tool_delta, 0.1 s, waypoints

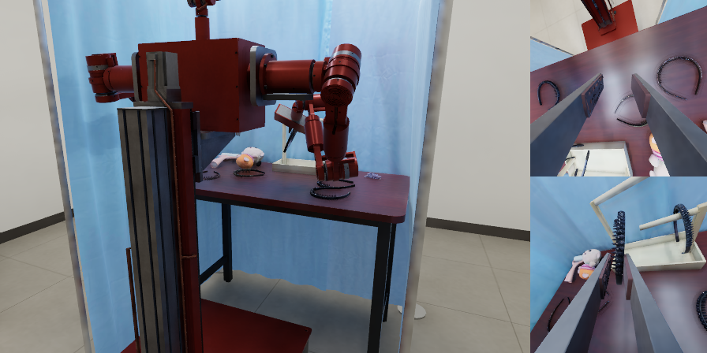R 118 176 1482, 0 43 90, 89 42 -20, 15. L -129 180 1449, -3 92 -38, -78 22 59, 36. Camera 387, 0 25 97, 100 0 0

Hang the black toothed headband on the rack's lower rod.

R503515594466509470485 L506575566464518546500
